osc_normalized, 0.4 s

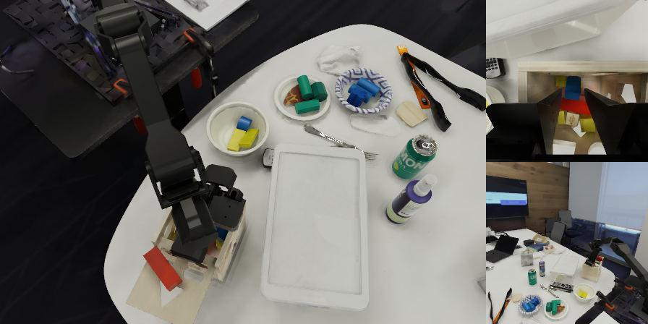R 516 -194 101, 25 17 -95, 38 -92 -6, 36. Camera 724 -342 845, -32 34 -88, 74 67 0

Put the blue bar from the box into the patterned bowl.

[-0.003, 0.003, -0.005, 0.000, 0.000, 0.000, 0.15]
